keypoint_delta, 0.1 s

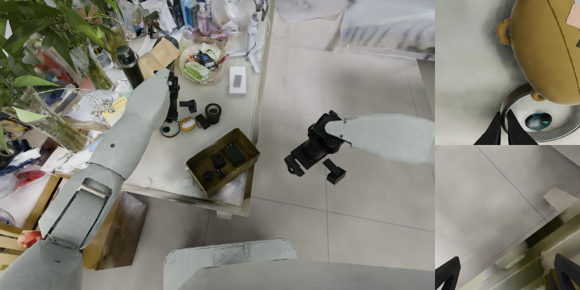R 271 639 256, 0 100 0, -82 1 -58, 89. L -187 718 467, -13 99 -3, 11 -1 -99, 7. Base. Head -6 63. Camera 1158, 0 90 45, 100 -1 0

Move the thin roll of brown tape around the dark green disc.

R500500500503500503496500497 L496499501502501488499501513 B500500500
